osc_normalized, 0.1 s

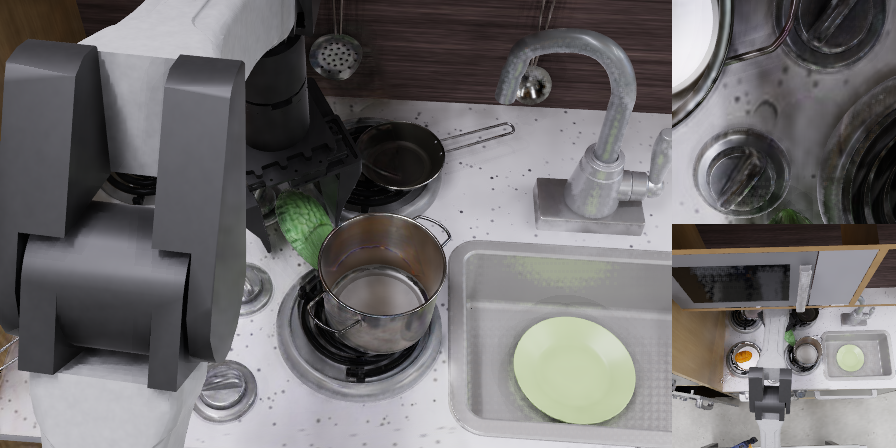R 435 -56 22, 10 0 -99, 47 -88 5, 58. Camera -5 -118 607, 60 4 -80, 7 -100 0

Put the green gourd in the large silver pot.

[0.001, -0.003, 0.000, 0.001, -0.002, -0.004, 0.33]
